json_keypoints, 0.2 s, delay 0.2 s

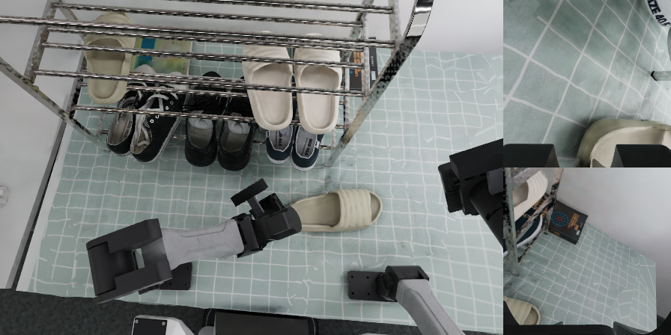R 201 -322 354, 81 -2 -59, 27 -87 40, 56. L 156 -50 24, 52 -35 -78, 36 -74 57, 13. Camera 23 48 915, 30 1 -96, 5 -100 0
{"right": {"points": [103.7, -319.5, 424.0, 190.6, -288.8, 338.2, 211.1, -355.4, 369.0]}, "left": {"points": [93.7, -8.5, 117.7, 161.5, -62.6, 33.1, 149.5, -38.2, 14.4]}}

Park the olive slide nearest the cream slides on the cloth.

{"right": {"points": [103.8, -319.5, 423.9, 190.6, -288.7, 338.1, 211.2, -355.5, 369.0]}, "left": {"points": [93.8, -15.9, 116.1, 159.3, -62.5, 26.4, 152.0, -47.4, 15.5]}}
